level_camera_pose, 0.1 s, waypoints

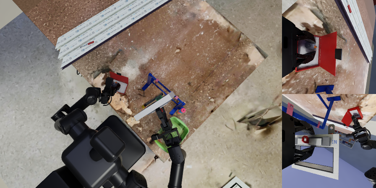R 106 1149 151, -40 -15 90, -29 -92 -28, 54. L -204 1470 365, 19 78 60, 96 -1 -29, 39. Camera 1492, 0 98 18, 100 0 0
R527787288460485590471408472054 L449868341519578560596499471039

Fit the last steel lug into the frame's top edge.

R527787288459484590472409471012 L448868338521571567596499471040
